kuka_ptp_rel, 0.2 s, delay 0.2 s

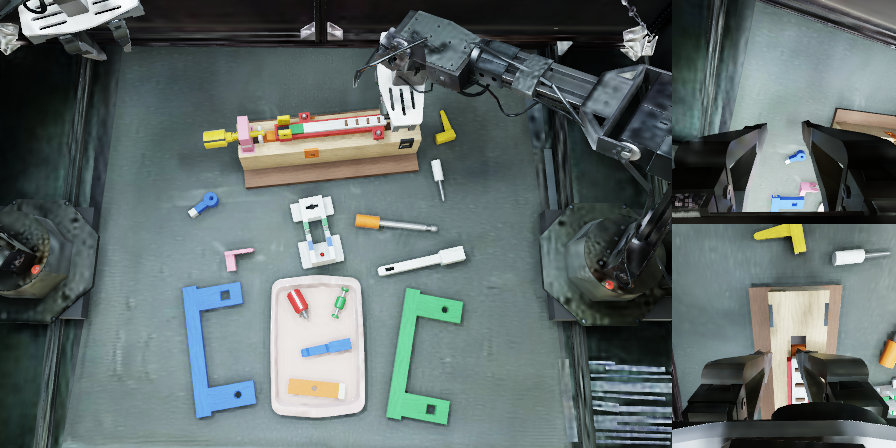R joints -36 17 4 1 68 140, 243 -112 111, 1 1 -100, -100 -9 -1, 20. L joints 58 -9 14 0 79 -48, 274 298 228, 9 -6 -99, 27 -96 8, 29. Camera -180 -17 993, 25 -1 -97, 1 -100 1

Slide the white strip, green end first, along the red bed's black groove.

R: PTP_REL {A1 0.45, A2 0.62, A3 -0.91, A4 -0.01, A5 0.28, A6 0.48}
R: GRIP(19.7)
L: GRIP(29.9)
